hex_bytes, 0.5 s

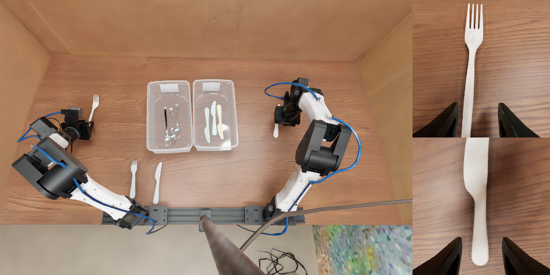R 368 858 364, -1 100 0, 98 1 -18, 39. L -480 865 351, 11 68 72, 99 -4 -11, 37. Camera 899, 4 95 32, 100 -4 0

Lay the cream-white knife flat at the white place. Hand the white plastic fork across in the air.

7FA80391B8008008009687368018AF7FA80A7F19CE
